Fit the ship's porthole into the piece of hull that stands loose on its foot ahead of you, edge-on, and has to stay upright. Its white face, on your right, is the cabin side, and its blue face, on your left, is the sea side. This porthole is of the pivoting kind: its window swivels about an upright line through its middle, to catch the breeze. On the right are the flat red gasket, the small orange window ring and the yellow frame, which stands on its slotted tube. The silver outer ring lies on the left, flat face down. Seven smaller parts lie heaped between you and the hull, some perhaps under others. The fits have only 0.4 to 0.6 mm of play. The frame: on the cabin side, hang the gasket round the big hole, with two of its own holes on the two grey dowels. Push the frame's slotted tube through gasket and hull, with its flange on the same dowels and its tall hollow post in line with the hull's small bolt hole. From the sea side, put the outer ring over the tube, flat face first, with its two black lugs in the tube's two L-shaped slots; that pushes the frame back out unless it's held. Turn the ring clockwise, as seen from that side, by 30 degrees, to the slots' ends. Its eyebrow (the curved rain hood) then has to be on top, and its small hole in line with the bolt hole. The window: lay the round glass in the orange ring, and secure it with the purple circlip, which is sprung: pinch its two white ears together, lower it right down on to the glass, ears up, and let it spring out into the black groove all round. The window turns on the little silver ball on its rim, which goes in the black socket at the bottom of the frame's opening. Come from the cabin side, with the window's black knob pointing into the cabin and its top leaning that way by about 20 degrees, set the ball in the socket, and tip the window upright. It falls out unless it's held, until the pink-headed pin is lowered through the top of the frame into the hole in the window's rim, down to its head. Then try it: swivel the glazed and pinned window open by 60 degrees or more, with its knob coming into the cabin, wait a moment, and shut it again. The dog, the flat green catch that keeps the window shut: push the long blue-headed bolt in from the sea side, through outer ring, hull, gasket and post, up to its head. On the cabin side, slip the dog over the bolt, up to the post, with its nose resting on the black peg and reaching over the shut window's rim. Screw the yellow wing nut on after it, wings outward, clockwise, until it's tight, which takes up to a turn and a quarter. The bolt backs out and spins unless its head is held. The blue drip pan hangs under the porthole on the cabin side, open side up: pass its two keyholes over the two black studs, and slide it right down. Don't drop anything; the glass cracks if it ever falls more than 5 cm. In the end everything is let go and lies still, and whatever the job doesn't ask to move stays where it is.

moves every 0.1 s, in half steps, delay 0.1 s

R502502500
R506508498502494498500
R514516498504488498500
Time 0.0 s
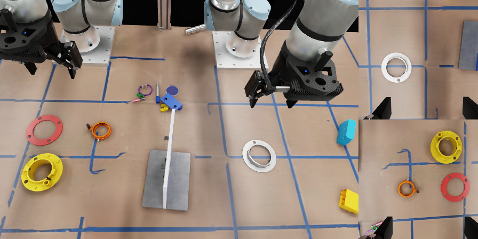C560 R428618345491600496400491501088 L562618326500600493400500498088

R526528496506478494500
R536540496508468492500
R548552496508458490500
R558564496510450488500
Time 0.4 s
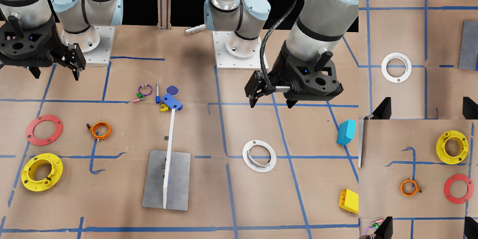C560 R431622344494600498401494491088 L562618326500600493400500498088

R568574496512442486500
R576584498512434482500
R586592502512426480500
R592598506512420476500
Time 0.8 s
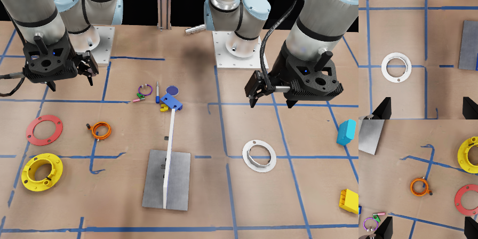C560 R440631344500600502406501467088 L562618326500600493400500498088

R600604512512414474500
R604608518512410472500
R608612524510408468500
R612614530510406466500
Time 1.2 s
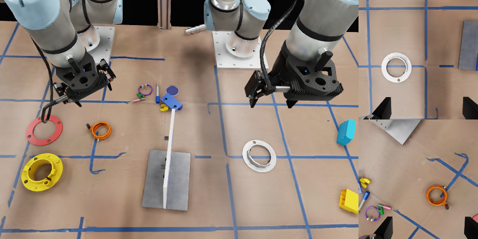C560 R451643345509599509424513436088 L562618326500600493400500498088

R614616536508404464500
R614616542506402462500
R614616548504402458500
R612614554502402456500
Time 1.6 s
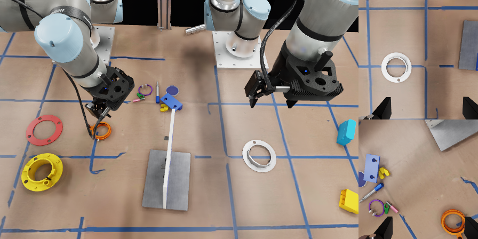C560 R465657350519597518458524413088 L562618326500600493400500498088

R610610560500404454500
R606606564498408454500
R604602568496410452500
R598596570496414452500
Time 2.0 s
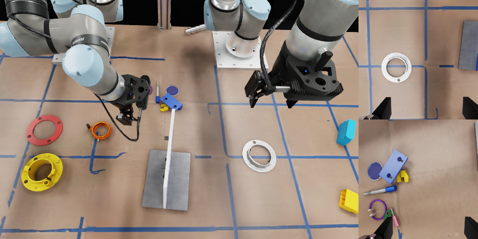C560 R478670357528592527500529404088 L562618326500600493400500498088

R594590572494418452500
R588584574494424452500
R580578574492428452500
R574572572492434454500
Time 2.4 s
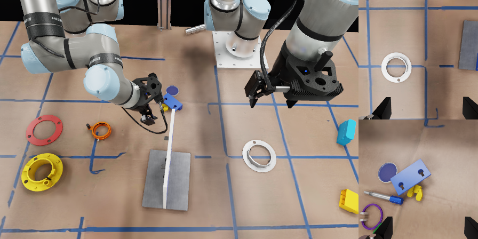C560 R489681365535586536537523410088 L562618326500600493400500498088

R566566568492440456500
R560558564492446460500
R552550558492452464500
R544542552492460468500
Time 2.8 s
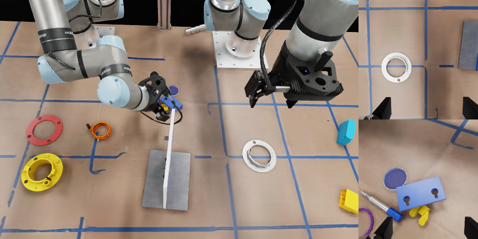C560 R496689373540581543561511422088 L562618326500600493400500498088

R536536544494466472500
R530528536496474478500
R522520526496482484500
R514512518498488490500
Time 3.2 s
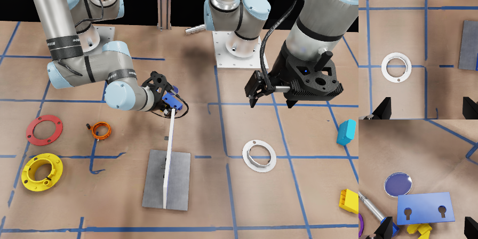C560 R500693378543577547572502430088 L562618326500600493400500498088

R508508510498494494500
R504504506
R502502502
hold
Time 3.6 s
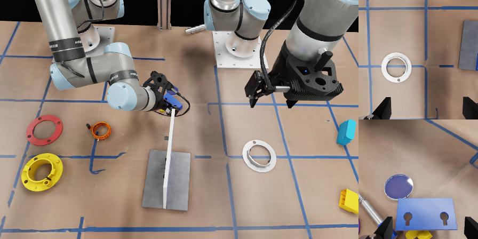C560 R501693380543577547574500432088 L562618326500600493400500498088

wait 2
R502502502
hold
R502504504500500502500
R504506506
R504506508
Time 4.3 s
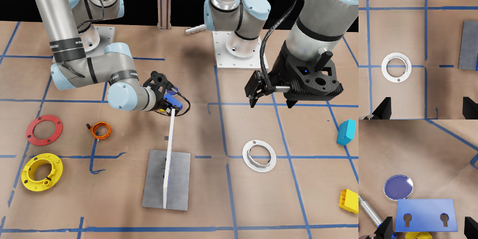C560 R502694380544577547574499432088 L562618326500600493400500498088

R506508508500500504500
R506508510
R506508510498500504500
R506510510
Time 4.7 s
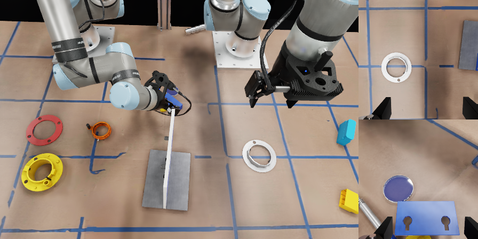C560 R503695381543577547574500433088 L562618326500600493400500498088

R506510508
R506510508
R506512506
R504512506
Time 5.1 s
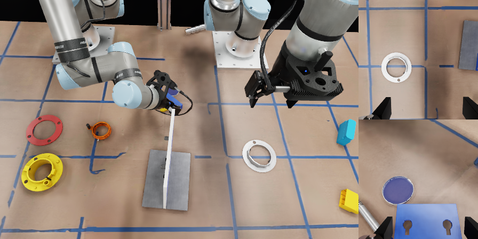C560 R503696382542578546574500433088 L562618326500600493400500498088

R504512506
R506512508
R506512508
R508514508
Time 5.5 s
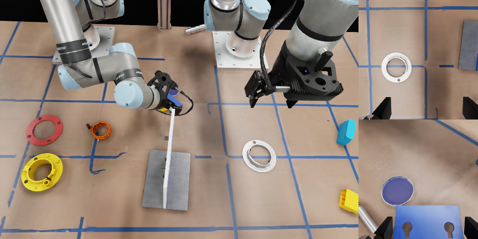C560 R504697383542578546574500433088 L562618326500600493400500498088

R508516508
R508518510
R508518510
R508518510
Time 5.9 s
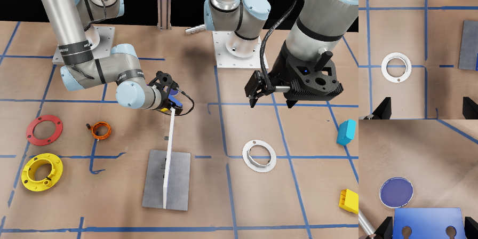C560 R505699384542578546574500433088 L562618326500600493400500498088

R510518510
R508512508
R504508506
R502504502500500500460
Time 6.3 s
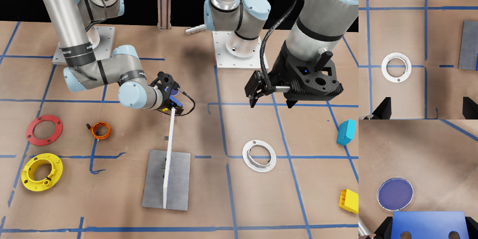C560 R506701385542578546574500433088 L562618326500600493400500498088

R500502500500500500460
R500500500500500500460
hold
R500500500500500500460
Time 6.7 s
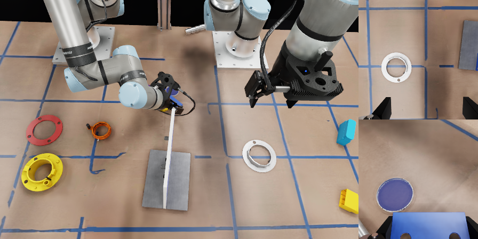C560 R506701385542578546574500433085 L562618326500600493400500498088

R500500500500500500460
R500500500500500500460
hold
R500496500
R500490500
R500478500
R500466500
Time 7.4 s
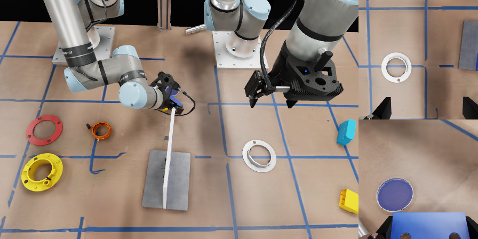C560 R506701386542578547574500433085 L562618326500600493400500498088

R500456498
R502450498
R502448498
R502450498
